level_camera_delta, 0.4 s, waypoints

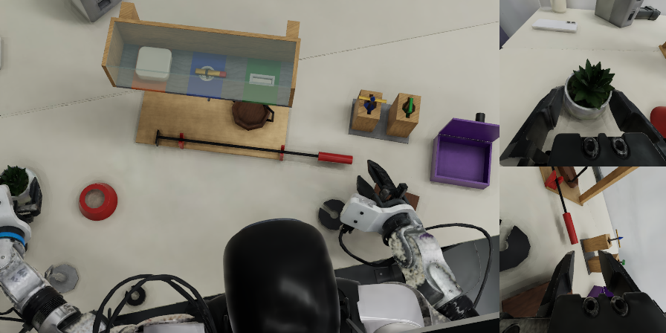R 199 1020 272, -30 42 86, 32 -80 51, 33. L -405 1056 262, -14 47 87, 99 0 16, 58. Camera 1085, 0 96 27, 100 0 0

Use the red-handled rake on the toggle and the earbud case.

R472519500502486475501 L500500500500500500459
